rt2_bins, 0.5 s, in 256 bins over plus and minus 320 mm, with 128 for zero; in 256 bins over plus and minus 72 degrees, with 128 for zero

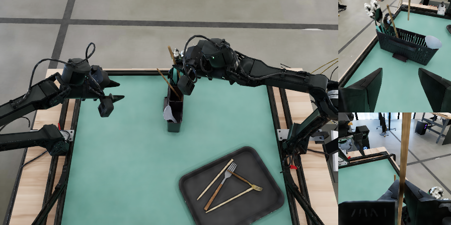R 209 -2 304, 42 80 -42, 90 -43 9, 6. L 156 206 221, 30 -75 -58, -93 -38 1, 50. Camera -298 21 1016, 42 0 -91, 0 -100 -1

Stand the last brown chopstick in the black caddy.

0 131 134 119 128 128 128 255 128 128 128 128 128 128 95
